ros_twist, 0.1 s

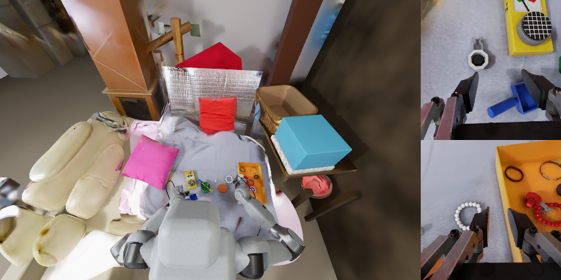R 565 -272 112, 70 -7 -71, -13 -99 -2, 27. L 431 165 67, 50 2 -86, 31 -94 16, 56. Camera -60 -49 1330, 65 2 -76, 5 -100 2

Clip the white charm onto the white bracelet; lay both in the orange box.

right_twist: {linear: {x: 0.041, y: 0.073, z: -0.140}, angular: {x: -0.08, y: -0.06, z: 0.08}}
right_gripper: {position: 0.028}
left_twist: {linear: {x: 0.019, y: 0.101, z: -0.033}, angular: {x: 0.50, y: 0.15, z: 0.09}}
left_gripper: {position: 0.054}
